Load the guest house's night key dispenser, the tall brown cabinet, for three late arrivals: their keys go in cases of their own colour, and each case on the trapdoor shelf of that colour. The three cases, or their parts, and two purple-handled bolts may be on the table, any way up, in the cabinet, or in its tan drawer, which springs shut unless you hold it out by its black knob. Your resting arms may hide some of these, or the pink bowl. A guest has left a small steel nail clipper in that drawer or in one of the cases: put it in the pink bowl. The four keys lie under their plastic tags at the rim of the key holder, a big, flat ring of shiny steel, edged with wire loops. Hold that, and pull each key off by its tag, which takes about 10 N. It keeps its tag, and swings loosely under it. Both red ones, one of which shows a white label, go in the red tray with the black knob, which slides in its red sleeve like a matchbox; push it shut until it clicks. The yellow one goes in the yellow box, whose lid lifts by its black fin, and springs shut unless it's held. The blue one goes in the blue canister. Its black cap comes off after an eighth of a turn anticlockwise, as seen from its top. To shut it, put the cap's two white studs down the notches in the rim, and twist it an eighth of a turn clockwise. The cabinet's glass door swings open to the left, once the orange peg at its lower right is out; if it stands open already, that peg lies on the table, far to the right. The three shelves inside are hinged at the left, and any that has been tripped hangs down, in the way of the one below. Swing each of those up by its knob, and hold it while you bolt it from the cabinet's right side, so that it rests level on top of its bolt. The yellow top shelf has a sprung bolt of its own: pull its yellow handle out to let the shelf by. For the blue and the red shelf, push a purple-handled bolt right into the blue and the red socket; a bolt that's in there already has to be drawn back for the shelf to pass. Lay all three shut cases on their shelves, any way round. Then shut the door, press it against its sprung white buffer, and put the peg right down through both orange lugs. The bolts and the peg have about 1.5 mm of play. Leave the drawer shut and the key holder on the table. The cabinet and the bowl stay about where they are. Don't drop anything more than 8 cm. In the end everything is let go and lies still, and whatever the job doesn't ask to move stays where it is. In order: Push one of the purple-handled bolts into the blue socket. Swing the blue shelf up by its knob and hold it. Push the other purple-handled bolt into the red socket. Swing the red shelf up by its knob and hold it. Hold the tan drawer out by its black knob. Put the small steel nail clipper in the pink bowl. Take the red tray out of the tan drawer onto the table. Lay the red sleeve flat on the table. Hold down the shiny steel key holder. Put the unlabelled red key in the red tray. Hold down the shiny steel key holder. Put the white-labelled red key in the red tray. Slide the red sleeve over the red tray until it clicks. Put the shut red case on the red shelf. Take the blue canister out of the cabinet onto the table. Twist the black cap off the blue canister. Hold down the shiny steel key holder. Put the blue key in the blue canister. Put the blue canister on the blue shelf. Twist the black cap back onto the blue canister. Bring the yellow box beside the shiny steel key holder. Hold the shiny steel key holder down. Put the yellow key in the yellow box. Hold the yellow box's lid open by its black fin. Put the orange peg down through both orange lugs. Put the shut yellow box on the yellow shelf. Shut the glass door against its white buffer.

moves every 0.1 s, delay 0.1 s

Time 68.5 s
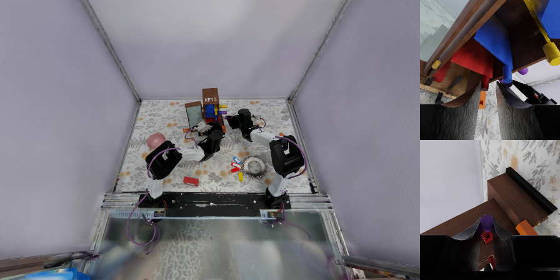C559 R524705417477552582504585448018 L504697402490506599570430511024

R455493488502486507490 L504500499
R455493488502486507490 L504500499
R456494490502485507490 L504500499
R456495492502485507490 L504501499
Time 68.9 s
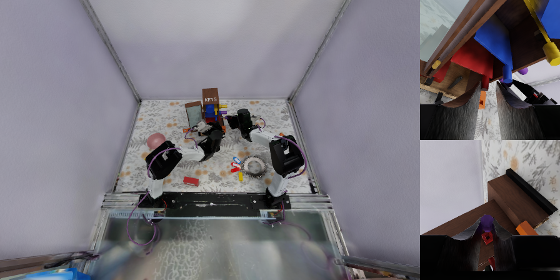C559 R524705417479552583504585448018 L504697402490506599570430511024

R456495491502484508490 L504501499
R457494489502484508490 L504500499
R467497484500486506490 L503500499
R469497482499486505490 L503501499
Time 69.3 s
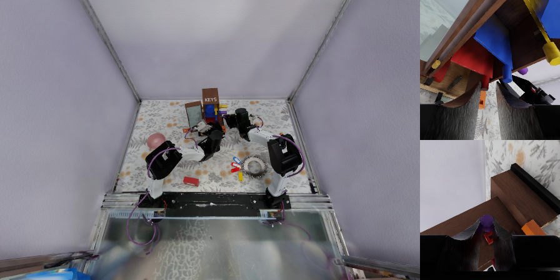C559 R521704418477550583503586449018 L504697402490506599570430511024

R469497482499486505490 L503500499
R469497482499486505490 L503500499
R469497482499486505490 L503501499
R469497482499486505490 L503501499
R469497482499486505490 L503500499
R469497482499486505490 L503500499
R469497482499486505490 L503501499
R469497482499486505490 L503500499
R478498487499490504490 L503501499
R487498491499493503490 L503501499
R494499495500496502490 L503500499
R502499498500498500490 L503501499
R508501500500500500490 L503501499
R515502501499501499490 L503501499
R512502500 L503500499
R516502499 L503501499
R516501498 L503500499
R514501496 L503500499
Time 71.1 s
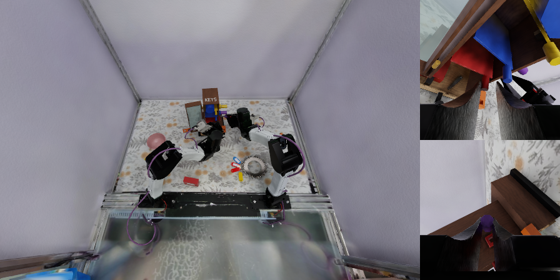C559 R524704419478550584502586449018 L504697402490506599570430511024

R510501495500497499490 L503500499
R505501493500497499490 L503500499
R502501489500494500490 L503501499
R501501486500492501490 L503501499
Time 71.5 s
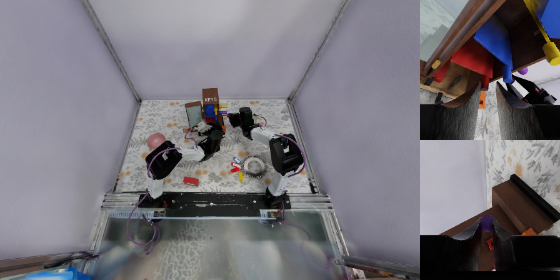C559 R527704420479551584501586449018 L504697402490506599570430511024

R501501483500490502490 L503501499
R501500486501492501490 L503500499
R498498487502492501490 L503500499
R494497488502493501490 L503500499
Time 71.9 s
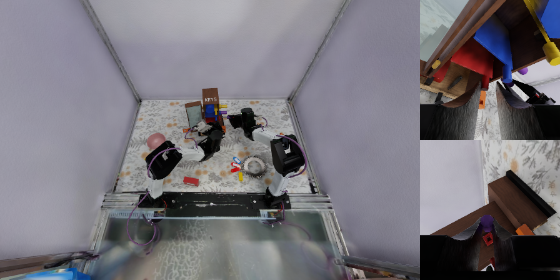C559 R527705418474552581503585447018 L504697402490506599570430511024

R495497489502494501490 L503501499
R497497491502495501490 L503500499
R498497492502496500490 L503500499
R499497492502496500490 L503501499
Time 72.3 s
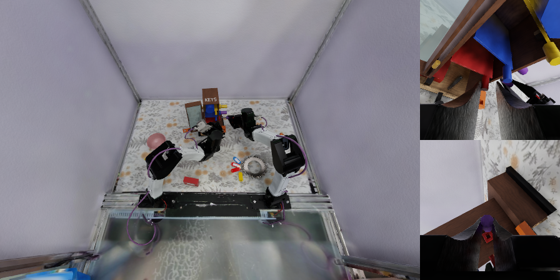C559 R526705417471552581503585447018 L504697402490506599570430511024

R499498492502496500490 L503500499
R499498492502496500490 L503501499
R499498492502496500490 L503501499
R499498492502497500490 L503501499
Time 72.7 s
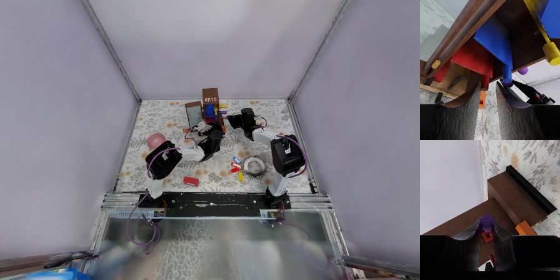C559 R525705417471552581503585447018 L504697402490506599570430511024

R500498492502497500490 L503501499
R500498492502497500490 L503501499
R500498493502497500490 L503501499
R500497493502497500490 L503500499
R500497493502497500490 L503501499
R500497493502497500490 L503500499
R500497493502497500490 L503501499
R500497493502497500490 L503500499
R500497494502497500490 L503501499
R500498496 L503501499
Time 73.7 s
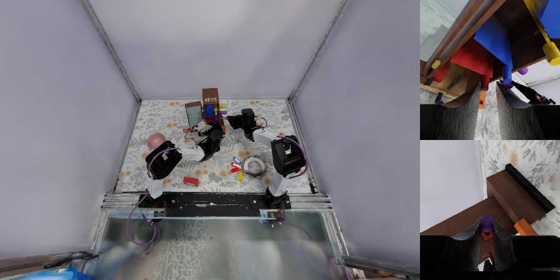C559 R525705416470551580504585447018 L504697402490506599570430511024

L503501499
L503501499
L503500499
R502501500 L503500499
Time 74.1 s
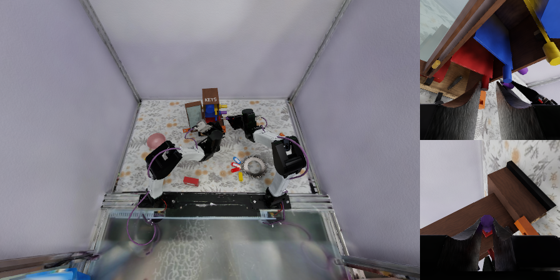C559 R525704415468550580505586449018 L504697402490506599570430511024

L503500499
L503501499
L503501499
L503500499
R497499502 L503501499
R494497503501500500490 L503501499
R494496503 L503501499
R492498502 L503500499
R491498502 L503500499
R489499502 L503501499
R488499501 L503501499
R489500502 L503501499
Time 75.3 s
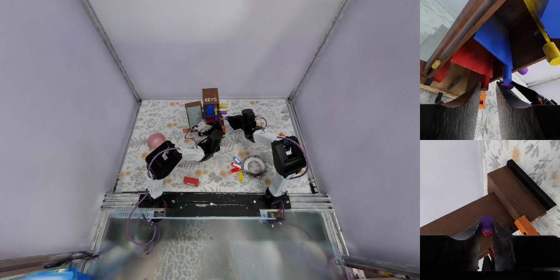C559 R524704415468550580505586449018 L504697402490506599570430511024

R488500501 L503501499
R488500501 L504501499
R488500501 L503500499
R489501501 L503501499
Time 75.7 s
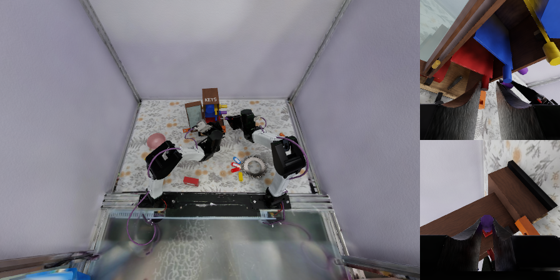C559 R524704415469549581505586450018 L504697402490506599570430511024

R490501501 L503500499
R490501501 L503501499
R490501501 L503501499
R490501501 L503501499
R490501501 L503500499
R490501501 L503500499
R490501501 L503501499
R491501501 L503501499
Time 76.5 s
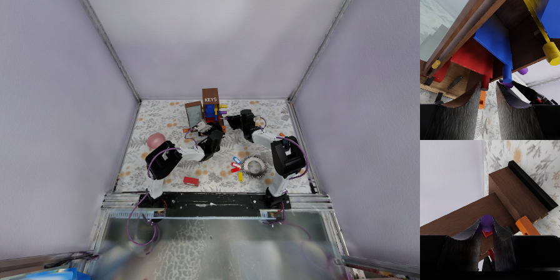C559 R524704415470549582505586450018 L504697402490506599570430511024

R492501501 L503501499
R492502501 L503501499
R493501501 L503501499
R494501501 L503500499
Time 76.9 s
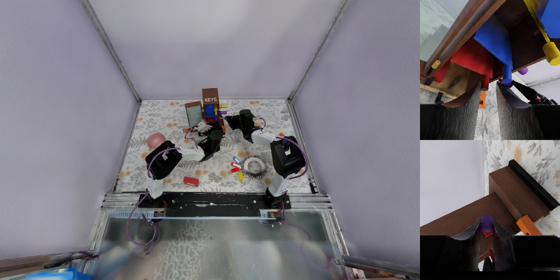C559 R523704415470549582504586450018 L504697402490506599570430511024

R495501501 L503500499
R495501501 L503501499
R495501501 L503501499
R495501501 L503500499
R496501501 L504501499
L503501499
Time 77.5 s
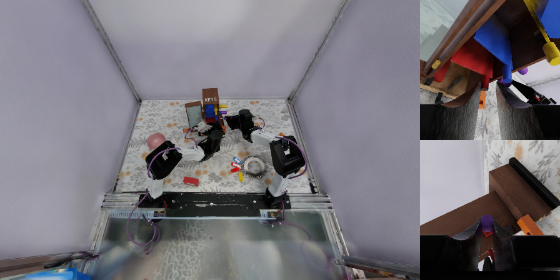C559 R521704415469549582504586450018 L504697402490506599570430511024

L503501499
L503501499
R502501500 L503501499
R502501500 L503501499
R497501499 L503501499
R493500498 L503501499
R490500498499499500490 L503501499
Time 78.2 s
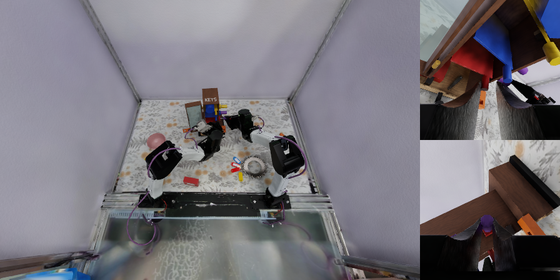C559 R521704415468549581505586450018 L504697402490506599570430511024

R488500497 L503501499
R489500497 L503501499
R489499497 L503501499
R489499496500499501490 L503500499
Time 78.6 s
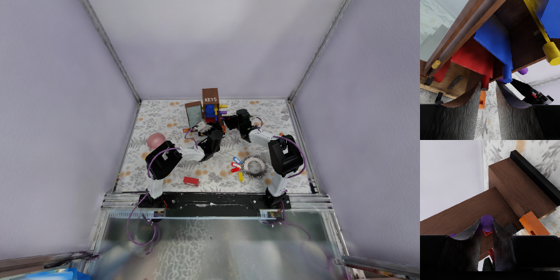C559 R518704415468549581505586449018 L504697402490506599570430511024

R488499496 L503501499
R490499496 L503500499
R492499496 L503501499
R493499496 L503500499
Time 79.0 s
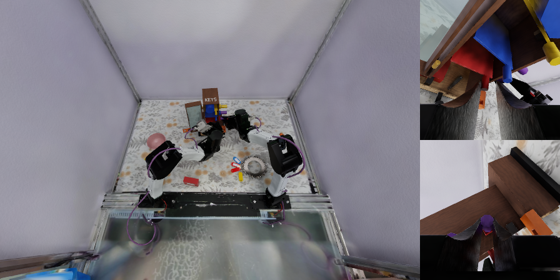C559 R516704415468549581504586449018 L504697402490506599570430511024

R494499497 L503501499
R494499497 L503501499
R494499497 L503500499
R494499496 L503501499
R494499497 L503501499
R495499497 L503501499
R495499497 L503500499
R495499497 L503501499
R495499497 L503501499
R495499497 L503501499
R495499497 L503501499
R495499497 L503501499
R495499497 L503501499
R501500500500500500490 L494503499
R507501502500502499490 L485505500500501501500
R506501502500502499519 L485505499
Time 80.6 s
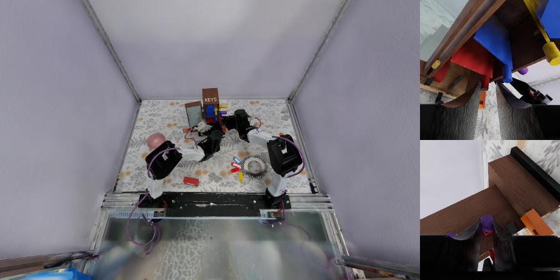C559 R516704415468549581504586449018 L504697402490506599570429511024

R506501502500502499519 L486505499
R506501502500502499518 L484502501
R510501504 L483501502
R515501507500504499500 L483501501
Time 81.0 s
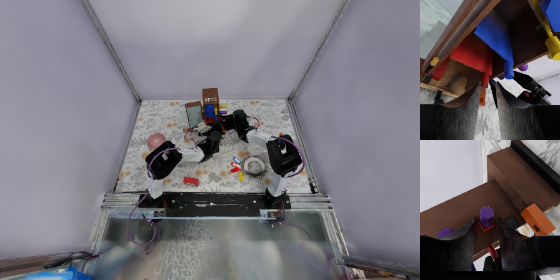C559 R513704414466549580505586449035 L505698401494506600570429509024

R514501506500504499500 L483501501
R513501506500504499500 L483501502
R513501506500504499500 L483501502499498502500
R514501506500504499500 L483501501499498502500
R518497495500504499500 L483501501499498502500
R522493483499504498500 L483501501499498502500
R526487473499504498500 L484506502499498502516
R527482466499504498500 L484511502499498502516
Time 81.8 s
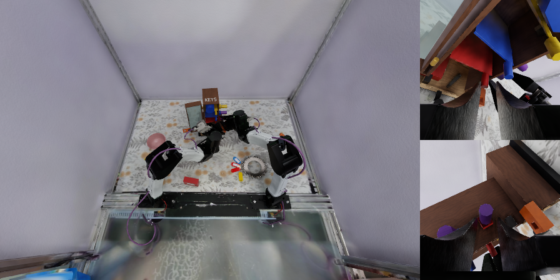C559 R514703411465549580505586449035 L505698401494506600570429508026

R531488471499504498500 L484514502499496502511
R536500477497504498500 L481519503499494503500
R539514481495504497500 L480518504499493504500
R541520483494504496500 L480519504498493504500
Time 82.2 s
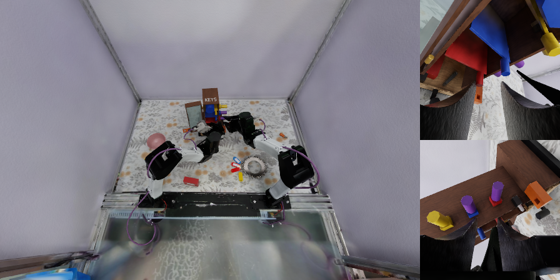C559 R519694404464545582503588452035 L506697400498505600568427505040

R533518488495503496500 L481520504497493505500
R523513491497502496500 L481521504497493505500
R516511494498502496500 L482519495497494505500
R515512494497502496500 L484517488498494505500
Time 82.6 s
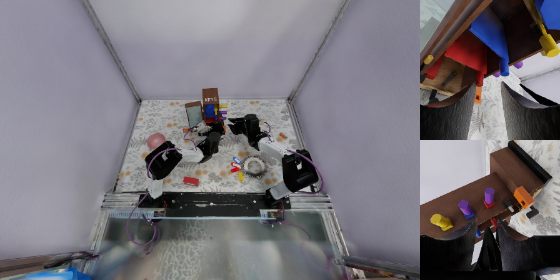C559 R525696401465547581502587450035 L506697400498504600568426504040

R515511495498503496500 L483516488497493505500
R515510496498503496500 L482512487498493504500
R515510496498503496500 L478507489499491503500
R515510496498503496500 L474507490499490504500
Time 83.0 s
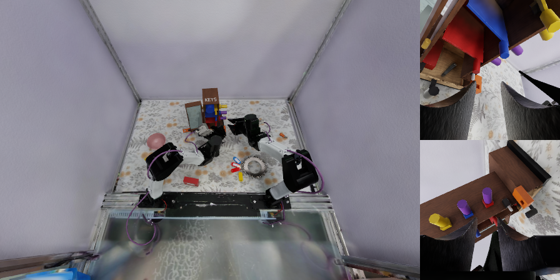C559 R524696401465547581503587450035 L509700395503505600569427502040

R515510496498503496500 L471506495499489504500
R515510496498503496500 L471505497499488503500
R515510497498503496500 L471505497499488503500
R513508498498503496500 L471506495499488504500
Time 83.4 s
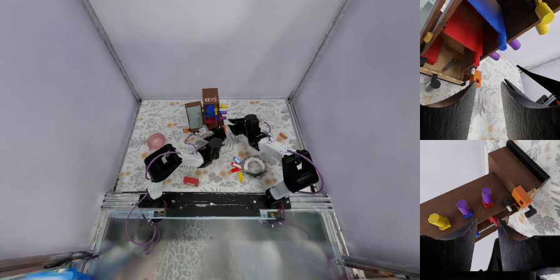C559 R525697400465548581503587450035 L509699392503505600568427501040

R510506499498502497500 L471508494499488505500
R507504500 L472508494498488505500
R506503500 L471508498499488505500
R506502501 L470508501499488505500
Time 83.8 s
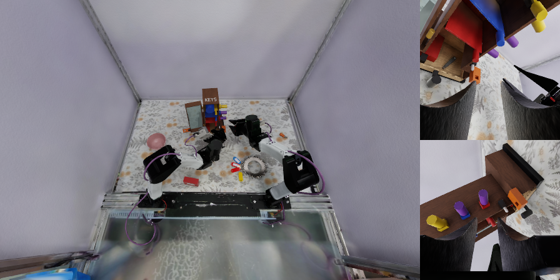C559 R526698400466549580504586449035 L510699389504505600568426501040

R506501501 L469510503498488505500
R506501501 L471510504498488505500
R506501501 L471509504498488505500
R506501501 L471510504498488505500
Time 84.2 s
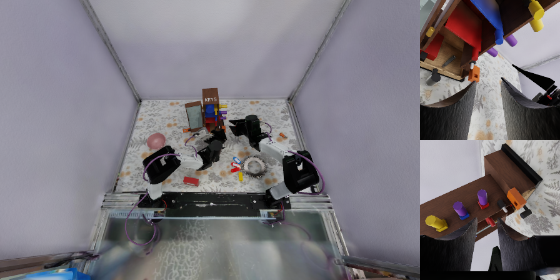C559 R526698400466550580505586449035 L510698389504505600567426501040

R506501502 L471510504498489506500
R506500502 L471510504498489506500
R506501501 L471510504498489506500
R506501501 L471510504498489506500
R506501502 L472511504498489506500
R506501502 L472511504498489506500
R506500502 L472511504498489506500
R506500501 L472511504498489506500
R506501502 L471511504498489506500
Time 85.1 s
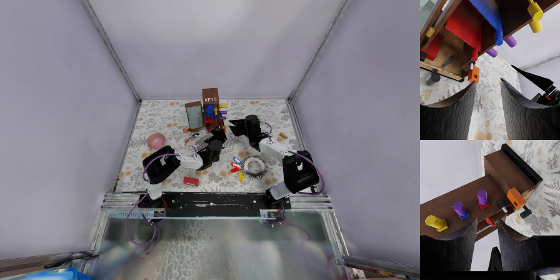C559 R526698400466550580505586449035 L509698389503505600567426501040

R506501502 L473510504498489506500
R506500502 L478507505499491505500
R506500502 L481504505499492504500
R506500502 L482504505499493503500
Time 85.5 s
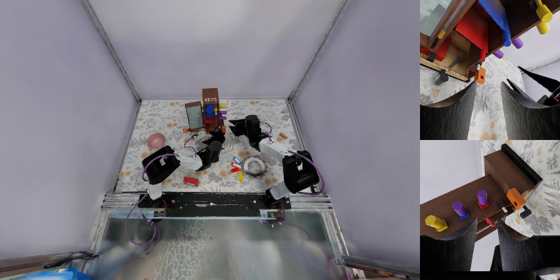C559 R526698400466550580505586449035 L507700388500506600569427504040

R506500501 L483504505499493503500
R506500501 L483504505499493503500
R505500501 L483504505499493503500
R504500501 L483504505500493503500
